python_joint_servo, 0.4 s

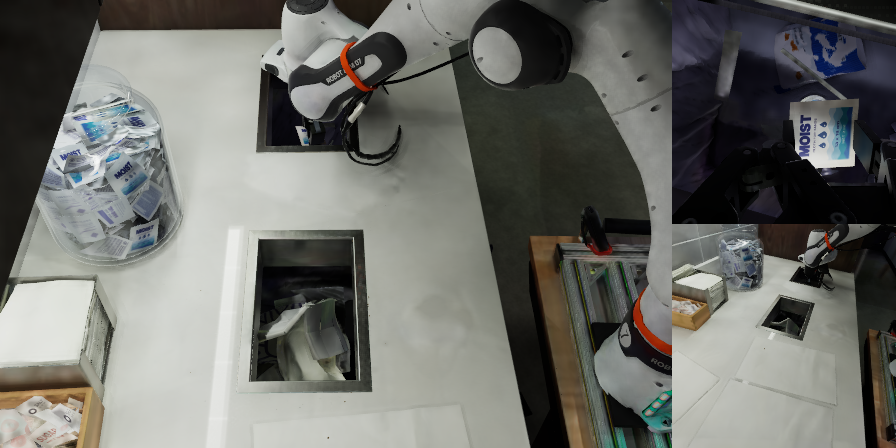R joints -46 52 4 -84 -14 143 -51, 530 -524 -78, 2 -16 -99, -29 94 -16, 48. Camera 442 521 901, 2 -64 -77, -100 -4 0
arm.servo_j([-0.811, 0.903, 0.066, -1.467, -0.240, 2.490, -0.894])
arm.gripper.move(0.048)

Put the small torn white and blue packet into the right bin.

arm.servo_j([-0.792, 0.909, 0.050, -1.448, -0.242, 2.474, -0.914])
arm.gripper.move(0.009)
